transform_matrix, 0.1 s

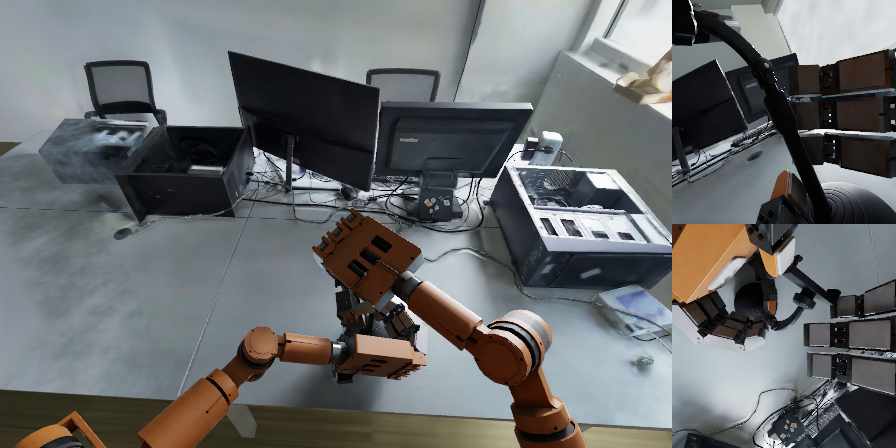R 452 -38 217, -1 -26 -97, -98 18 -4, 44, tips -129 -49 136, -171 -123 125, -115 -126 127, -93 -152 115. L 502 -90 74, 98 17 0, 16 -89 42, 13, tips -134 67 122, -114 86 116, -87 108 114, -63 131 103. Base. Camera 82 2 764, 73 0 -68, 0 -100 1
right matrix: -0.189 -0.982 -0.007 0.452 -0.947 0.185 -0.261 -0.038 0.258 -0.043 -0.965 0.217; gripper: 0.044; thumb: -0.129 -0.049 0.136; index: -0.171 -0.123 0.125; middle: -0.115 -0.126 0.127; ring: -0.093 -0.152 0.115
left matrix: -0.070 0.159 0.985 0.502 0.417 -0.892 0.174 -0.090 0.906 0.422 -0.003 0.074; gripper: 0.013; thumb: -0.134 0.067 0.122; index: -0.114 0.086 0.116; middle: -0.087 0.108 0.114; ring: -0.063 0.131 0.103
base: 0.000 0.000 0.000

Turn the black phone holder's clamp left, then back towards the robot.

right matrix: -0.307 -0.951 -0.040 0.459 -0.917 0.307 -0.254 -0.036 0.254 -0.041 -0.966 0.218; gripper: 0.043; index: -0.172 -0.123 0.125
left matrix: -0.068 0.158 0.985 0.501 0.417 -0.893 0.172 -0.090 0.906 0.422 -0.005 0.073; gripper: 0.012; thumb: -0.133 0.067 0.122
